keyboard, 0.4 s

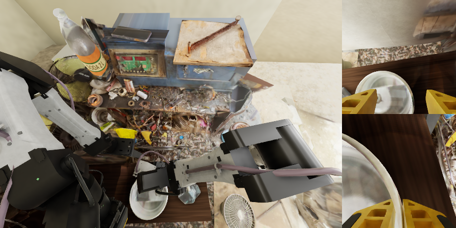R -106 599 -17, -46 89 0, 25 13 96, 6. L -189 420 -136, 3 82 -57, -99 12 12, 48. Camera 586, -3 90 44, 100 4 0

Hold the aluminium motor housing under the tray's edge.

R> d1 f1 s1 z32 L> x1
